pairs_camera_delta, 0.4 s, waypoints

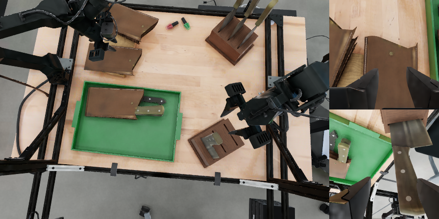R 182 41 673, -47 39 79, 37 90 -23, 47. L -189 -239 868, 48 22 85, -10 97 -20, 28. Camera 967, 1 -20 -98

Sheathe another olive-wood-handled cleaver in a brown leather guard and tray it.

R: position x=+5 y=+16 z=-7 rotation rx=+1.3 ry=-1.6 rz=-4.2 grip=+1 | L: position x=+0 y=+0 z=+0 grip=+1
